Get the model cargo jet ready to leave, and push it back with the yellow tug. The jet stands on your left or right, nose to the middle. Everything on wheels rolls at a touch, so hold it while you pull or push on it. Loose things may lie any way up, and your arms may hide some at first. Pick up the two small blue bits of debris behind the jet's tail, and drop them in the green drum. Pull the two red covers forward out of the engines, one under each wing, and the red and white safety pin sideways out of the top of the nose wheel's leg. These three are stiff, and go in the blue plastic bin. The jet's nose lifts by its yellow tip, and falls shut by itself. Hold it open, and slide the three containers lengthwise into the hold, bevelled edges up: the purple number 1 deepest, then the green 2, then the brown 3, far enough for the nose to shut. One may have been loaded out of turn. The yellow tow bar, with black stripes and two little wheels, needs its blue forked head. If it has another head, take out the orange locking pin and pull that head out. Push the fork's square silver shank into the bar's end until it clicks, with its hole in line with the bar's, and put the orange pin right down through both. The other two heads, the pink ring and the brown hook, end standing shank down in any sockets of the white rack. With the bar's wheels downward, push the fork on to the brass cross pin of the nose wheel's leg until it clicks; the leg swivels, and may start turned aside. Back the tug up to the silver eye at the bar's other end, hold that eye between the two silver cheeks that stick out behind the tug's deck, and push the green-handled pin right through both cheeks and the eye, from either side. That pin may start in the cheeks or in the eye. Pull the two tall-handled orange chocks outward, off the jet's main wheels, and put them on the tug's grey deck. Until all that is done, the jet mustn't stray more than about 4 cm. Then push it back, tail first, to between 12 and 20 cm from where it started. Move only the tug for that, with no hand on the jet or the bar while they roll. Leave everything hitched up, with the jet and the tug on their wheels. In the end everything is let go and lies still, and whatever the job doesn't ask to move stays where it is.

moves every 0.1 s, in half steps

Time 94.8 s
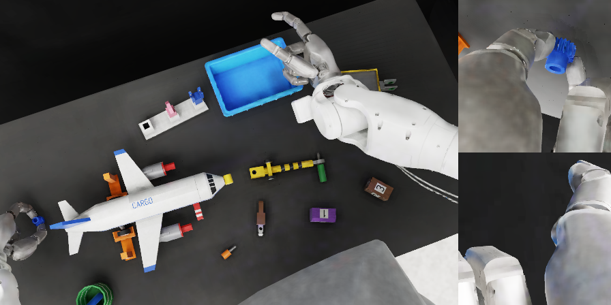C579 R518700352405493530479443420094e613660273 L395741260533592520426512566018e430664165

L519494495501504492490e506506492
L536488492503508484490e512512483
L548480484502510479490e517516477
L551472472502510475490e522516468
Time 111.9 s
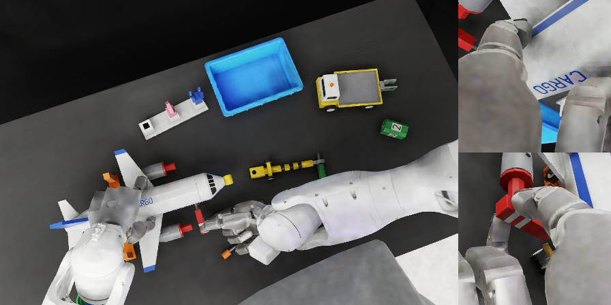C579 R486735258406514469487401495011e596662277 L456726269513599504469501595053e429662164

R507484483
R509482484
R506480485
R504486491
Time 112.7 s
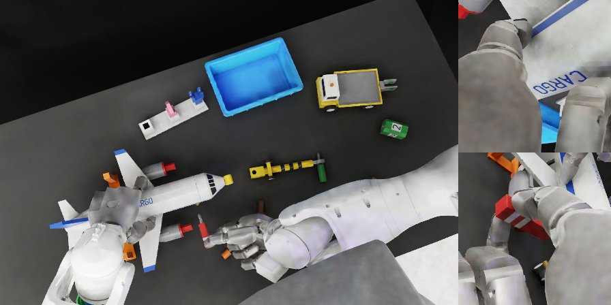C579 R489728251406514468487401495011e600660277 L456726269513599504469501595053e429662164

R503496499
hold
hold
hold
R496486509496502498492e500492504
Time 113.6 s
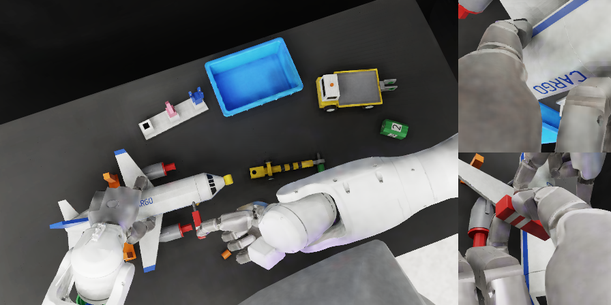C579 R486705256406516470480403511011e601648283 L456726269513599504469501595053e429662164

R501384492482496490492e507434518
R507426490490498493492e507458509
R503474497e503484503
hold
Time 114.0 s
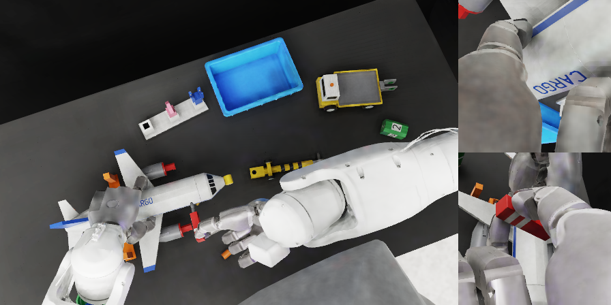C579 R487692255407517468476404517011e602640285 L456726269513599504469501595053e429662164

hold
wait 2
R498502504498502499492e500500500
R496510520493508497492e497502501
R493520541488516493492e496504500
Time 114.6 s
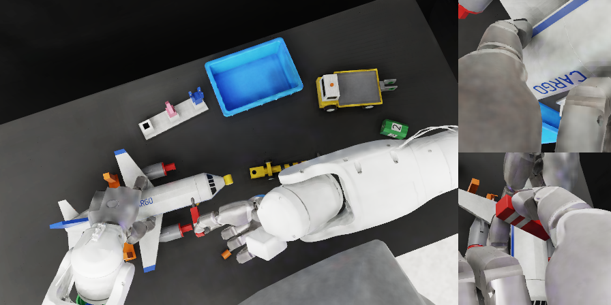C579 R487694258406518471475406522011e602640285 L456726269513599504469501595053e429662164

R490528559484522491492e492508499
R488536578479530489492e489510500
R492542590474536489492e489512500
R495546602472540488492e487514499
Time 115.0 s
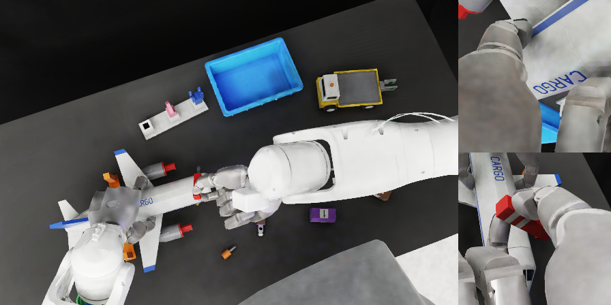C579 R485702277403523492475414544011e600642285 L456726269513599504469501595053e429662164

R500548611468546488492e486516498
R507548616465550491492e486516498
R514546619466552494492e486516498
R520544620465554496492e484516497
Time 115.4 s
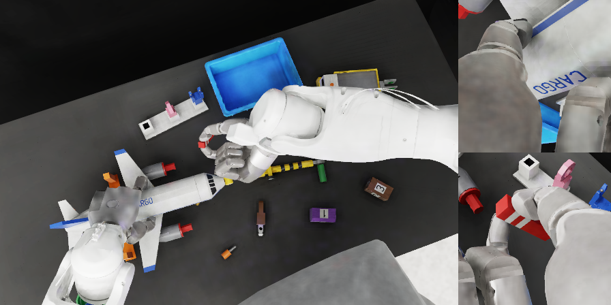C579 R487712304408531523494431572011e597646284 L456726269513599504469501595053e429662164

R527542620465556500492e484518497
R534538617467554501492e485518496
R539536611468552504492e485516496
R543532601471552507492e486516496
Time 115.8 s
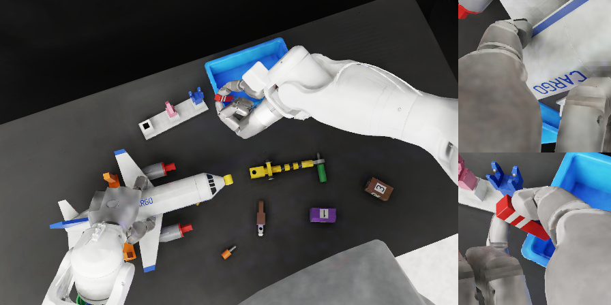C579 R495720329423539550529452583011e593649284 L456726269513599504469501595053e429662164

R546526591475548507492e489514495
R548522581480542507492e489512495
R543518567482536507492e491510496
R536514553486530507492e493510497
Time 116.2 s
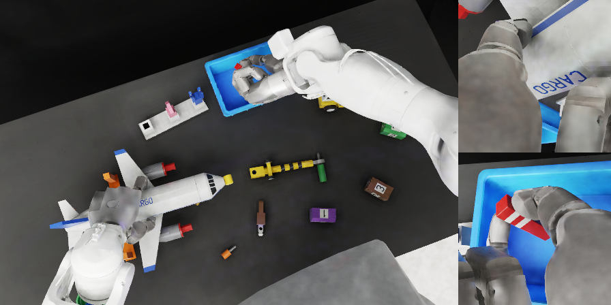C579 R505725347439544566557467575011e591652283 L456726269513599504469501595053e429662164

R528510536491522505492e494508498
R517506521495512502492e498504499
R506504507e498502499
hold
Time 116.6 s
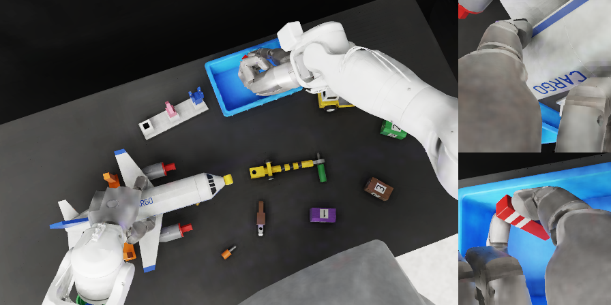C579 R508726351443545569563470572011e590653282 L456726269513599504469501595053e429662164

hold
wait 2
R499512497
R498524499
R500522500
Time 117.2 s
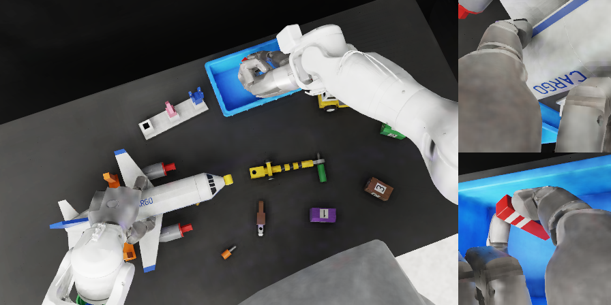C579 R508729350443545569563471572011e588654282 L456726269513599504469501595053e429662164

R498518499
R500520500
R498514499
R500504500500500500520
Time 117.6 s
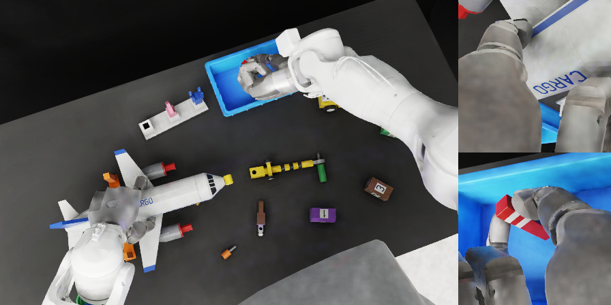C579 R508732350443545569563471572012e586655281 L456726269513599504469501595053e429662164

R500500500500500500520e498490504
R500500500500500500512e498490504
R498496504
hold
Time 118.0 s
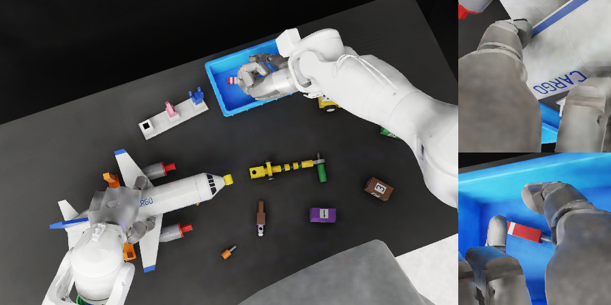C579 R508732350443546569563471572026e585654282 L456726269513599504469501595053e429662164

hold
hold
R500488500
R500476500
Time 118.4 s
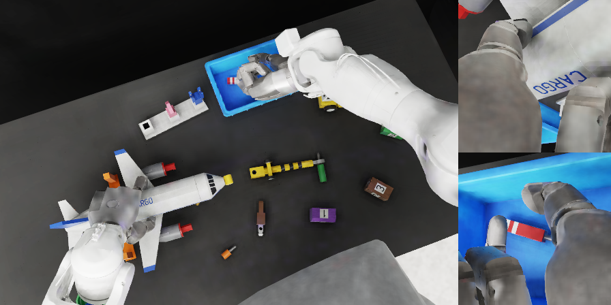C579 R508730350443546568563471572026e587654282 L456726269513599504469501595053e429662164

R503472503
R501474503
R501474503
R502474501
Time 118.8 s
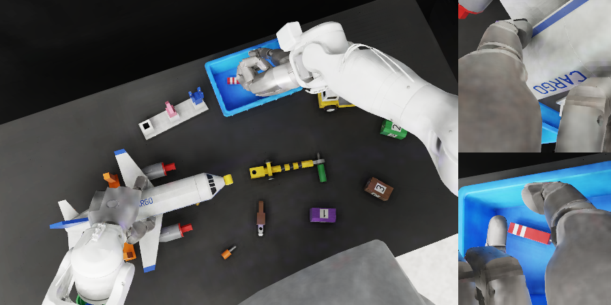C579 R508725350443545568563471572026e590651283 L456726269513599504469501595053e429662164

R502474501
R502486501
R502496501
hold
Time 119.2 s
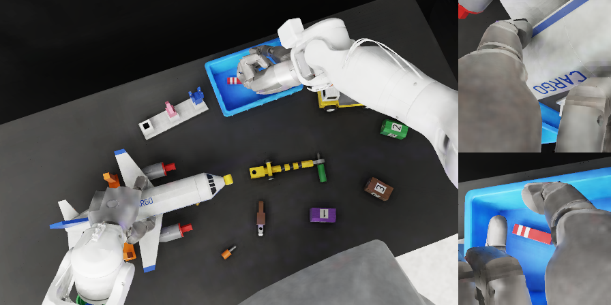C579 R508722350443545569563471572026e592649284 L456726269513599504469501595053e429662164

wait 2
R492496492509492493500e501492503
R476486474527476479500e501476507
R467476466540464472500e502464512
R476478474534472477500e501470509
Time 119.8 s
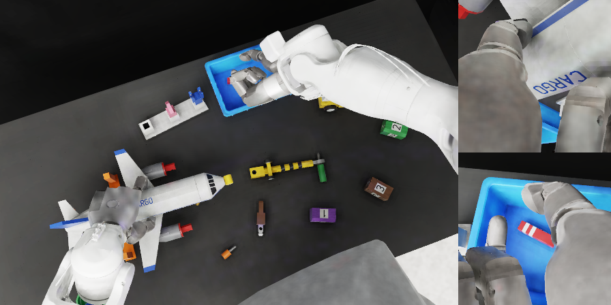C579 R503719345437541566543447573026e592645285 L456726269513599504469501595053e429662164

R492490492513490490500e501488503
hold
hold
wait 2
R499500497502498501500e502500501
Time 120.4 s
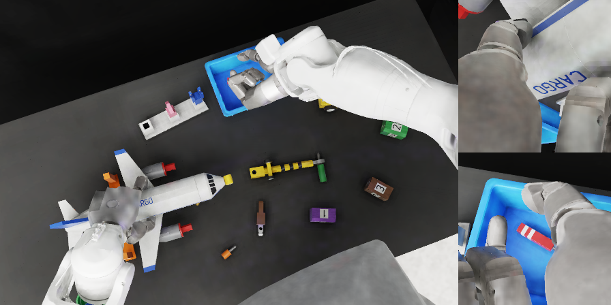C579 R503718344436540566539443572026e592643285 L456726269513599504469501595053e429662164

R498502499505496498500e500500500
R499502502511494496500e498500499
R497502501516490494500e497498501
R497502501518488493500e497498501
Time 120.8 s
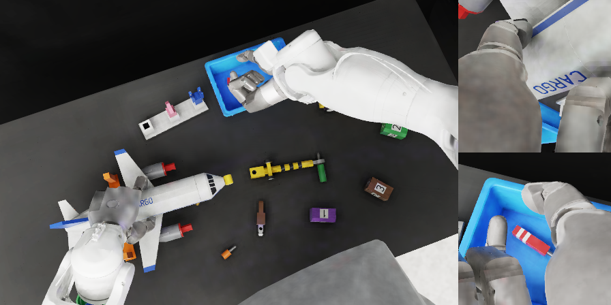C579 R503719344433536565532435569026e592643286 L456726269513599504469501595053e429662164

R494500499521484492500e496498500
R490500498526480490500e495496502
R488498497529476488500e493496501
R485498496531474489500e495496502
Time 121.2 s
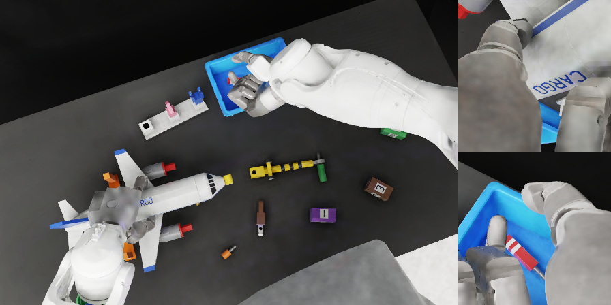C579 R500719344426529560515420558026e591643286 L456726269513599504469501595053e429662164

R482496492533472490500e493496501
R480494487535468489500e495496502
R477494483537464490500e493496501
R473494477537462490500e493494501
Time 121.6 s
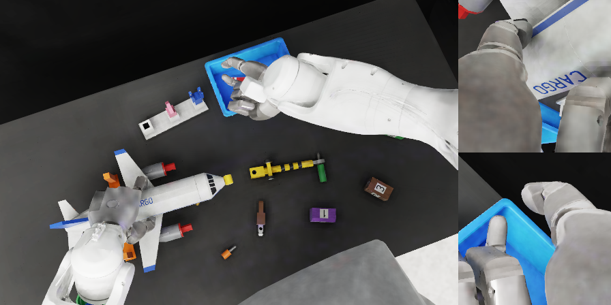C579 R496718340414521546495406535026e590642286 L456726269513599504469501595053e429662164

R471494472535460489500e493494501
R471496466535458489500e493494501
R472498460534456491500e493494501
R473498456533456490500e493494501
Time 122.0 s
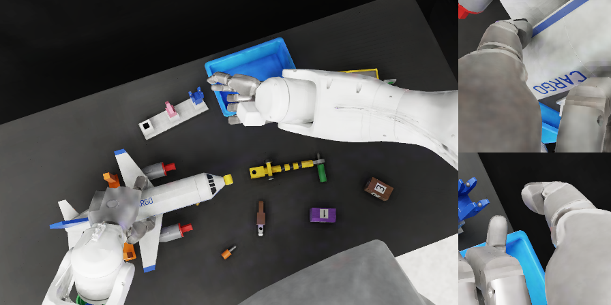C579 R490718332404520521481402504026e588640286 L456726269513599504469501595053e429662164

R475502452533456490500e493494501
R479504447530454491500e493494501
R483506445527454492500e495494502
R486510446525458491500e493496501
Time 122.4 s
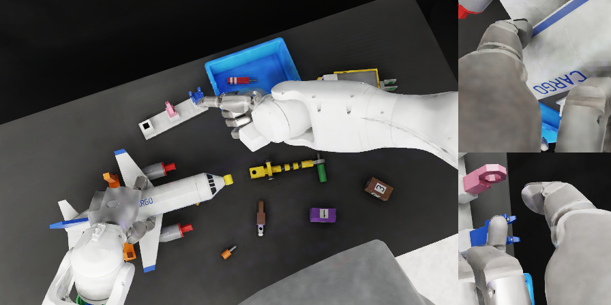C579 R485719321404525492477406474026e587639287 L456726269513599504469501595053e429662164

R491512446524458491500e493496501
R494512449521460492500e496496500
R498512454519464491500e496496500
R501514457518468493500e496494500
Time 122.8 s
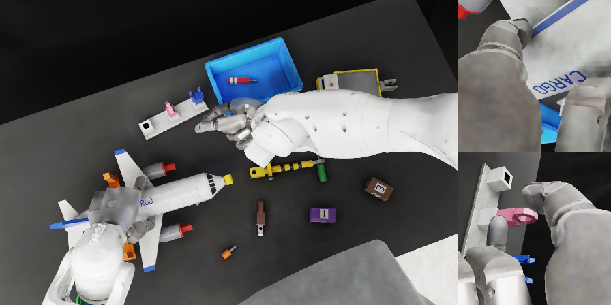C579 R484722310412535469482414453026e586639287 L456726269513599504469501595053e429662164

R503512462516472494500e496496500
R503510467511474494500e497496501
R504510476509480495500e497498501
R503506482506486496500e498498499
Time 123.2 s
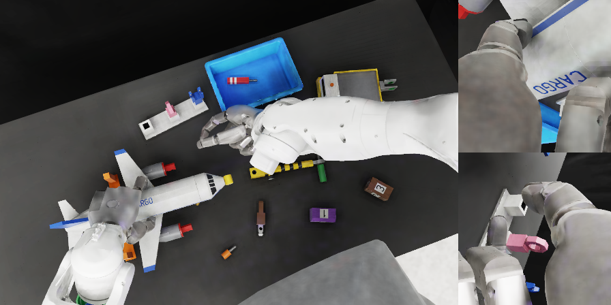C579 R485724303420542458488419443026e585638287 L456726269513599504469501595053e429662164

R502502490503492499500e500498500
Re500500500
hold
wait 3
R493504497504494500500e492504499
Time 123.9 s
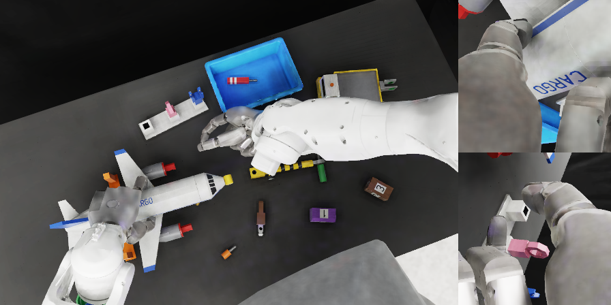C579 R485725302421543456489420441026e584639287 L456726269513599504469501595053e429662164

R477516488513480499500e476516496
R461532474520466498500e456530490
R454542465523458497500e445538485
R456544461524456495500e443538480
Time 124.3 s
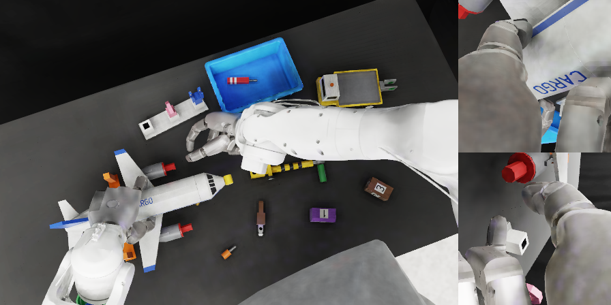C579 R477732298436553445505431428026e576644284 L456726269513599504469501595053e429662164

R466540463520462493500e452532479
R481526474512476497500e469520487
R491510490504492500500e489508495
hold
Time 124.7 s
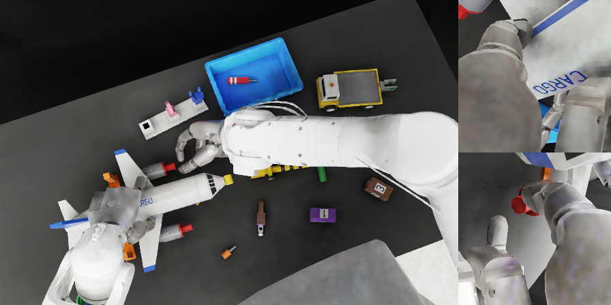C579 R473736293445559441515437424026e570648282 L456726269513599504469501595053e429662164

hold
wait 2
R496502498
R493502497
R492502494
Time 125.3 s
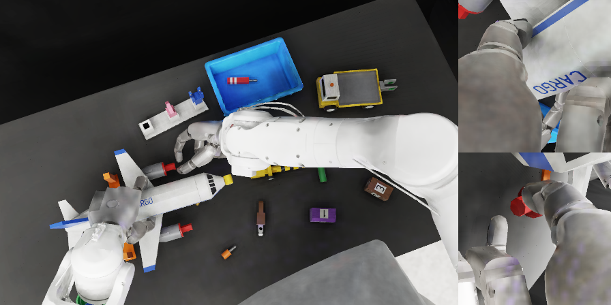C579 R472737293445559441515437424026e569648282 L456726269513599504469501595053e429662164

R491500496
R493500497
R493500497498500499500
R492502499
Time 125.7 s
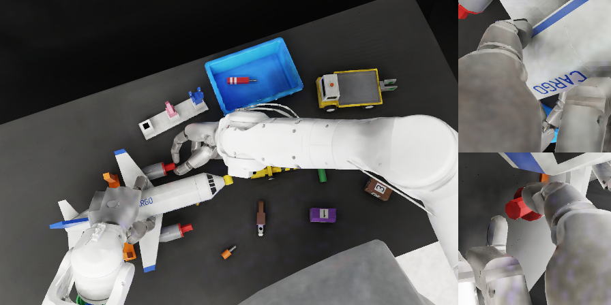C579 R471737293446559440515437424026e568649281 L456726269513599504469501595053e429662164

R494500498
R495500496
R494500498
R494500498
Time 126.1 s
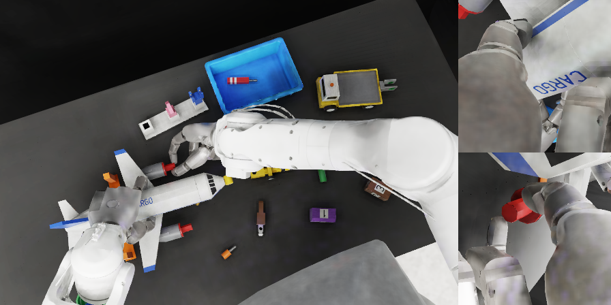C579 R469737292446559440515436424026e567649281 L456726269513599504469501595053e429662164

R493502497
R493502497
R493500497e502512496
R494500499e502514494
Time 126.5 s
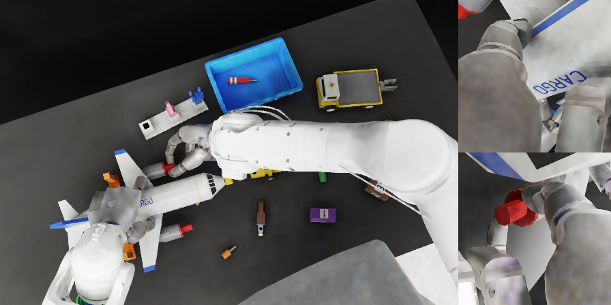C579 R468737291446559440515436424026e566650280 L456726269513599504469501595053e429662164

R498502499501498498500
R498500499501498498473
R498500499500500500473
R501500498499500502491
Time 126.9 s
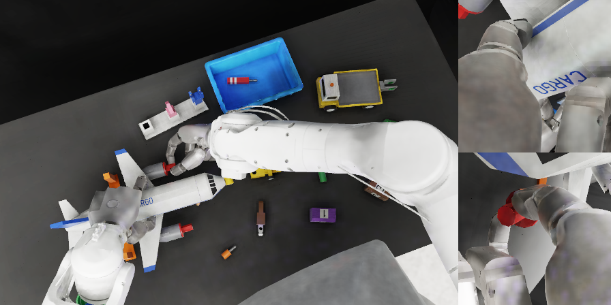C579 R468737291446559440515437424012e566651279 L456725269513599504469501595053e429662164

R500500500500500500491
R498498499500500500491
hold
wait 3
R504500500
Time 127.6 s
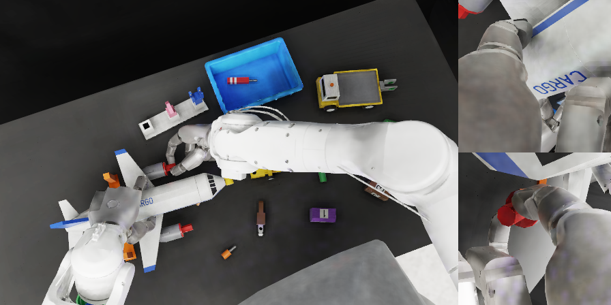C579 R468737291446559440515437424012e566651280 L456725269513599504469501595053e429662164

R510500502
R511500505
R509500504
R508500501
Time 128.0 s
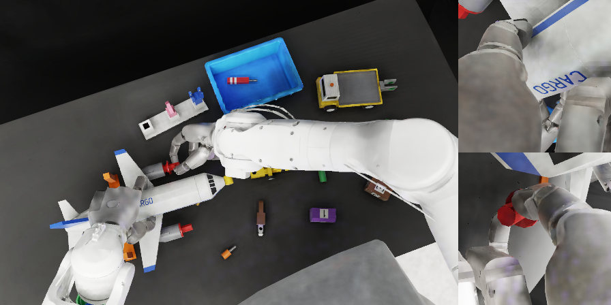C579 R470737292446559440515436424012e568651280 L456726269513599504469501595053e429662164

R508500501
R506500502
R507500505
R508500506
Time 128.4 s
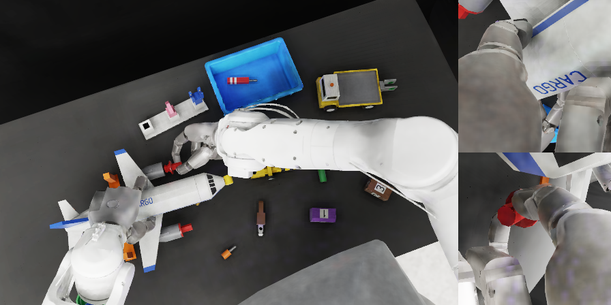C579 R471737292446559440515436424012e569650281 L456726269513599504469501595053e429662164

R507502503
R507502503
R507500503
R507500505
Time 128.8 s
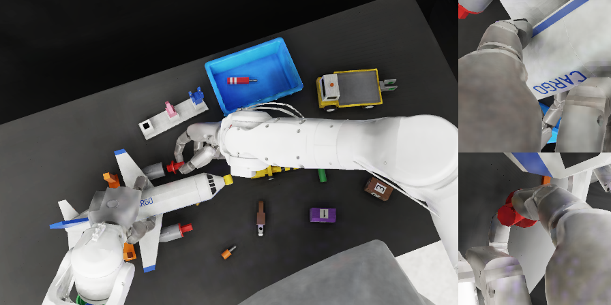C579 R472737292446559440515436424012e570650281 L456726269513599504469501595053e429662164

R508502506e511508500
R509502504e513508501
R506504501
R502502501
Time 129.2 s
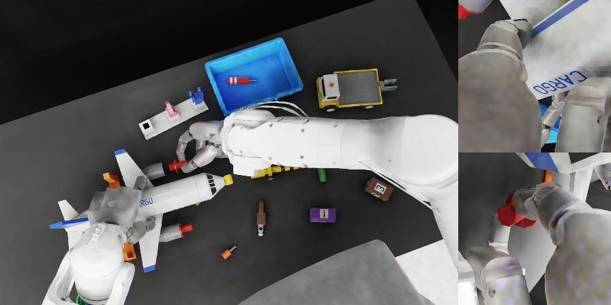C579 R473737293446559440515437424012e573649282 L456726269513599504469501595053e429662164

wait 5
R517480521e518482510
R552432562506500502491e557446529
R577394585508502506491e585418535
R563410566506504507491e571432522
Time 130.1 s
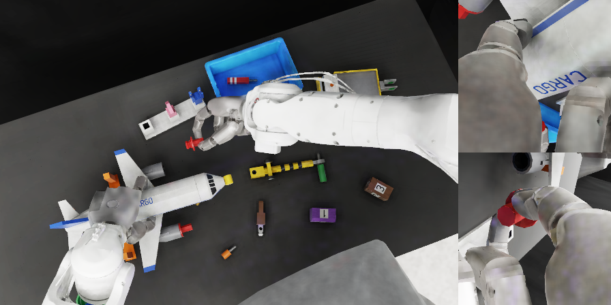C579 R485722305444560442516439422012e583640286 L456726269513599504469501595053e429662164

R527462529e530472506
R505494504
hold
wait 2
R515508535511498496491e496496500
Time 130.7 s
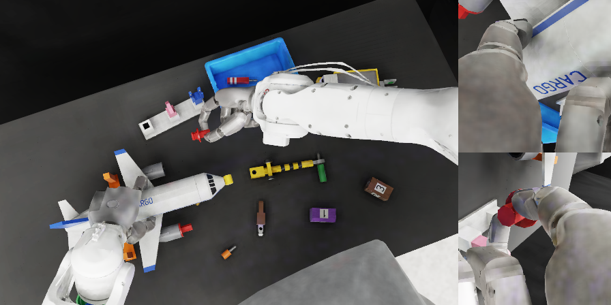C579 R487720308444561444516441421012e586637287 L456726269513599504469501595053e429662164

R555524611535492485491e488490502
R585522661550488474491e484486502
R571508629540490478491e487488501
R526498550515496491491e493494501
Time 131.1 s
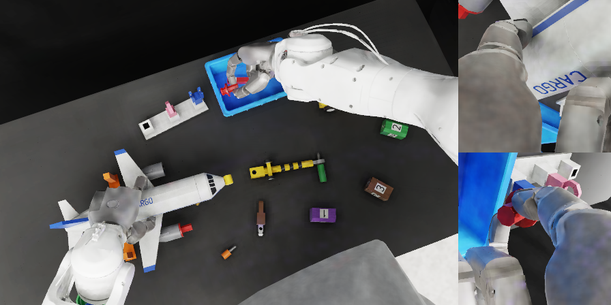C579 R501724334458582460515463408012e583635287 L456726269513599504469501595053e429662164

R502500505
hold
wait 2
R510520507500506500491e501512498
R531560520503518499491e499536493
